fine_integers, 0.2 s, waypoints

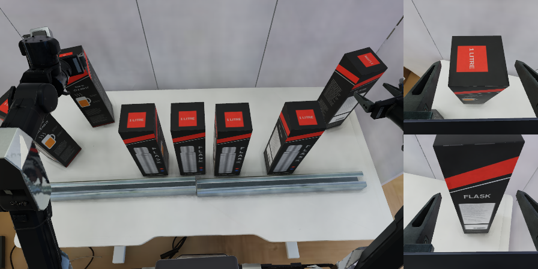R 497 -508 259, 93 27 -27, 28 -96 0, 96. L 586 363 334, 87 23 -44, 25 -97 0, 96. Camera 21 -11 891, 49 0 -87, -3 -100 -1
49727,-50807,25916,-23480,-3290,-17855,9638,58603,36252,33404,-25366,-3267,-15818,9639

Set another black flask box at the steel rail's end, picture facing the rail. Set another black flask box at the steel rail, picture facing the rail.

52593,-49492,25542,-23361,-3509,-17899,9680,59665,36607,30755,-25388,-3265,-15781,9680
